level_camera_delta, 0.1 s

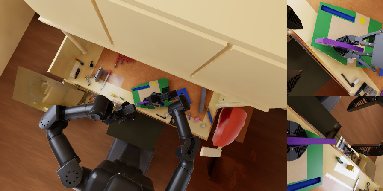R 16 1048 69, -67 72 -16, -24 0 97, 12. L -80 1009 12, 41 89 18, 41 0 -91, 84. Camera 1126, 0 99 12, 100 0 0

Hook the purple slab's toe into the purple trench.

R501503499500500496488 L500500500500500500501
